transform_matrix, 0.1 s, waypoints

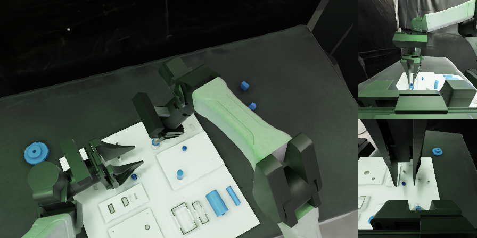R 448 -36 52, -8 71 -70, 99 14 3, 12. L 406 31 92, 21 -98 -1, -98 -21 2, 41. Camera 166 9 772, 40 -15 -90, -32 -95 1
right matrix: -0.114 0.990 -0.078 0.448 0.695 0.136 0.707 -0.036 0.710 0.026 -0.703 0.052; gripper: 0.012
left matrix: 0.024 -0.977 0.210 0.406 -0.006 -0.211 -0.978 0.031 1.000 0.023 -0.011 0.092; gripper: 0.041

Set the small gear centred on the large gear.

right matrix: -0.096 0.991 -0.093 0.419 0.701 0.134 0.701 -0.019 0.707 0.002 -0.707 0.109; gripper: 0.007
left matrix: 0.025 -0.978 0.208 0.406 -0.005 -0.209 -0.978 0.030 1.000 0.024 -0.011 0.092
